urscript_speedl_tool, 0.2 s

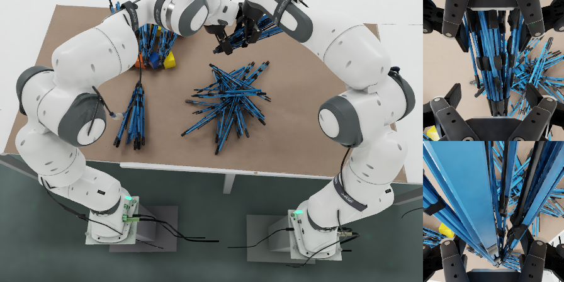R 107 828 735, -24 97 -10, 35 -1 -94, 67. L 52 834 715, 31 95 11, 34 0 -94, 87. Camera 1097, 0 93 38, 100 0 0

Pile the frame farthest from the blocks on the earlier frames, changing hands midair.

speedl(in_tool([0.001, -0.002, -0.001, 0.00, 0.00, 0.00]), a=5) # right
rq_move(176) # right
speedl(in_tool([0.000, 0.000, 0.000, 0.00, 0.00, 0.00]), a=5) # left
rq_move(126) # left
